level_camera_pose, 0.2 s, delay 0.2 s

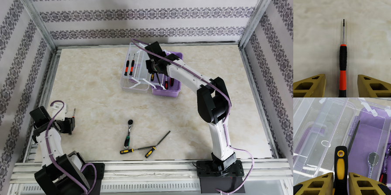R 24 826 655, -13 77 62, 98 1 20, 16. L -393 896 377, -1 83 56, 100 0 2, 34. Camera 965, -2 87 49, 100 2 0
R506707414487577562598501520016 L402724344499583556600500502034

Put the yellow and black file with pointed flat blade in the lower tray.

R512703424505573569600500494000
